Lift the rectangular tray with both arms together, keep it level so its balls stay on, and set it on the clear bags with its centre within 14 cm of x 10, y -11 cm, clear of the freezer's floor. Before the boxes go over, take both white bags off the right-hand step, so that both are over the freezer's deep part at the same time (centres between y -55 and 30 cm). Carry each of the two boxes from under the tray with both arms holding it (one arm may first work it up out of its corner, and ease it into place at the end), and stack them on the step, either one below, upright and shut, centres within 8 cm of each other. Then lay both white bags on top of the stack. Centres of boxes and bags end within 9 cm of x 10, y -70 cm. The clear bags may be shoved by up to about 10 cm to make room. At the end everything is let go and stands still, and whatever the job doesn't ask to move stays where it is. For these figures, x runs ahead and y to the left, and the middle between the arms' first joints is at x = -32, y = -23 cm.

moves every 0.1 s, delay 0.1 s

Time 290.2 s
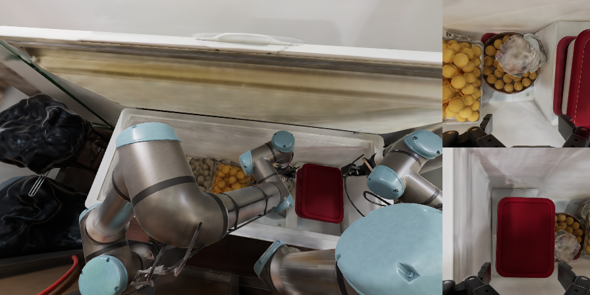C568 R613703290498600495402499517080 L545733298509598481598487483087

R488508502499500499490 L475499505
R488509502 L475499505501500501500
R487509502 L475499505
R488508501498500499500 L476499505
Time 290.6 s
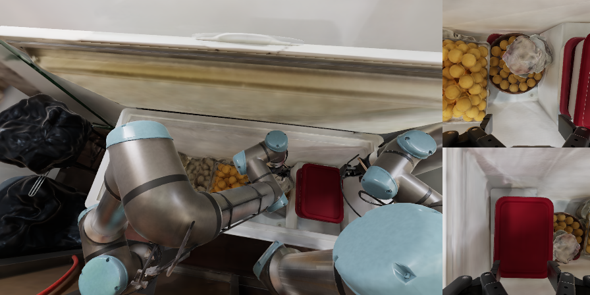C568 R611704291499600495402500517064 L539733299509598482598488483087

R486510502 L476498505500500502500
R484511502498500498500 L476498505
R482513502 L476498504
R480513503498500498500 L475499504
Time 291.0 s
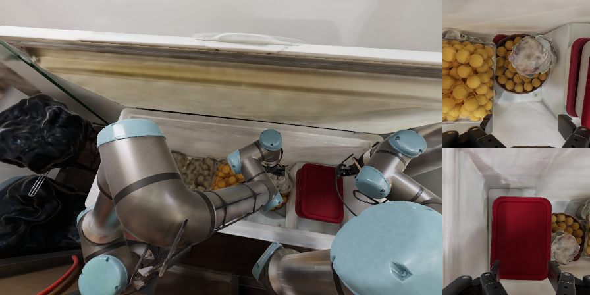C568 R608706292500600494402501517064 L533732300508598482598489483087

R479514503 L474499504
R479514503498500498500 L474499505501500501500
R479514503 L475499505
R480513503498500498500 L476499505
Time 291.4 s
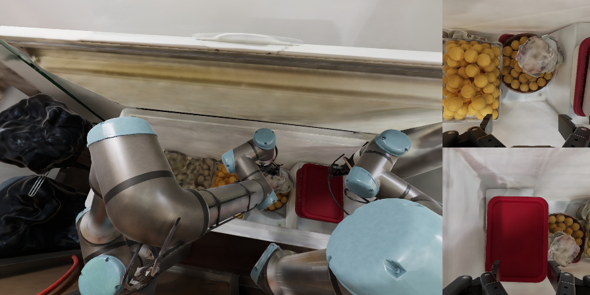C568 R603709293502600493402503517064 L527732301507598482598490483087

R480513503 L477499504501500501500
R480514503498500498500 L476499504
R479514503498501498500 L476498504500499502500
R479514503498501498500 L475498505
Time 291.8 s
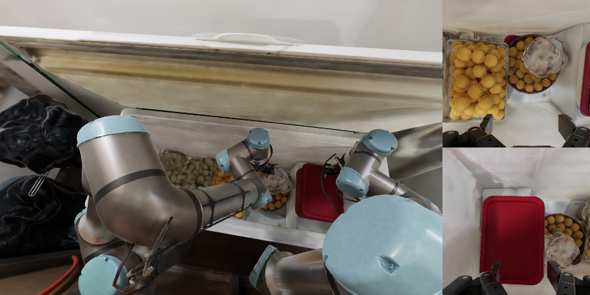C568 R599712294503600492402505517064 L522731302506598483598491483087

R479514503498501498500 L475498505
R479514503498500498500 L474499505
R479514503498500498500 L474499504501500501500
R480514502 L476499504
